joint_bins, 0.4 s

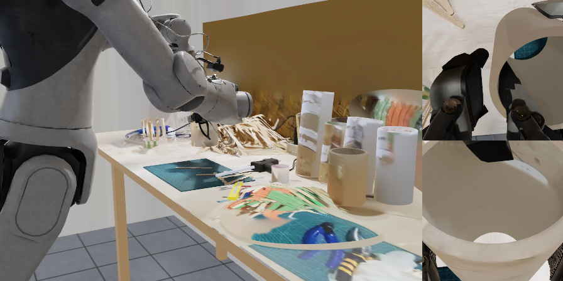R joints -43 -87 37 -52 -70 -45 -1, 453 179 138, 10 96 -26, 99 -10 0, 94. L joints 27 -40 -25 -104 22 42 -74, 457 217 184, 30 -3 -95, -10 -99 0, 8. Camera -192 -1137 341, 45 88 -19, 89 -46 -2

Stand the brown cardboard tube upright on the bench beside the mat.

112 131 127 99 132 142 144 164 138 150 124 101 125 135 131 0
